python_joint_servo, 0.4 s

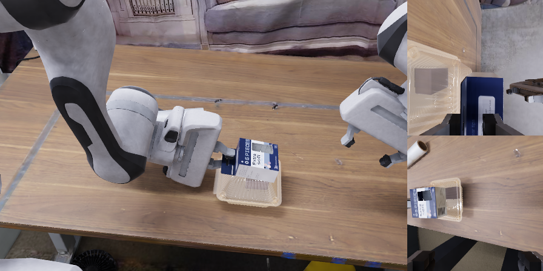R joints -15 -7 7 -148 34 126 14, 402 -244 207, -8 46 -88, -5 -89 -46, 76. L joints 8 30 -16 -134 -89 111 116, 444 12 111, 0 -98 -22, 0 -22 98, 18. Camera -114 9 717, 71 7 -70, 10 -99 1
right.servo_j([-0.261, -0.130, 0.116, -2.580, 0.594, 2.191, 0.253])
right.gripper.move(0.076)
left.servo_j([0.144, 0.515, -0.276, -2.331, -1.549, 1.939, 2.033])
left.gripper.move(0.018)

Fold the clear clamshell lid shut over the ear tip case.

right.gripper.move(0.078)
left.servo_j([0.154, 0.506, -0.271, -2.339, -1.538, 1.930, 2.031])
left.gripper.move(0.039)
